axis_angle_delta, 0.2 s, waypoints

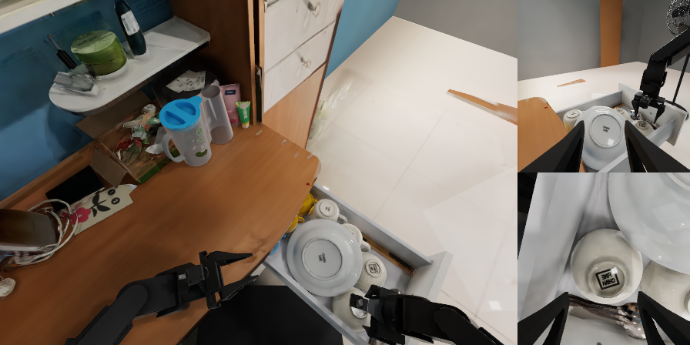R 208 -252 -71, 5 22 -98, 96 -29 -2, 68. L 289 53 142, 30 -96 1, -96 -30 0, 40. Base. Camera 218 26 646, 50 2 -86, 1 -100 -2

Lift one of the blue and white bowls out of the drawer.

right position: 0.0 0.2 -1.2; gripper: 7.0
left position: -0.1 0.0 0.0; rotation: -0.74 0.58 0.33 0.1; gripper: 4.0
base: -0.1 0.0 0.0
